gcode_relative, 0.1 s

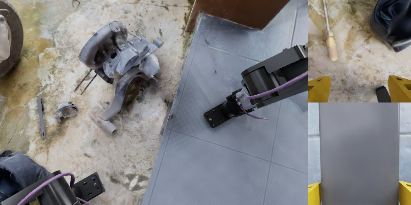R 6 -594 263, 26 -30 -92, -74 -67 1, 78. L -1 531 227, 13 26 -96, 90 -44 0, 60. Camera 1 2 976, 21 -11 -97, -48 -88 0

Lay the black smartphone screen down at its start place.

T1 G91 G1 X-2.9 Y-2.5 Z-4.1 A0.3 B-0.2 C-0.9 S37.2
T2 G91 G1 X-5.5 Y3.7 Z-4.9 A0.6 B-0.1 C0.7 S61.2
